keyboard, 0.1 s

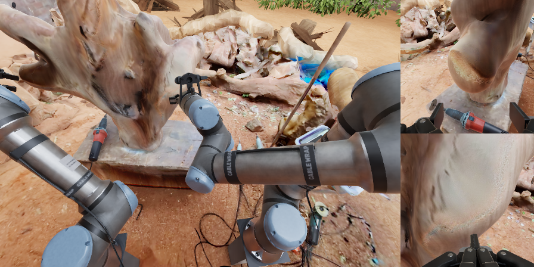R -51 438 606, -27 43 86, 95 0 30, 0. L -736 443 632, 76 51 41, 48 0 -88, 88. Camera 891, 5 74 67, 100 -6 0

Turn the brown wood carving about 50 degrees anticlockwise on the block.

R> a1 w2 L> d3 r2 w3
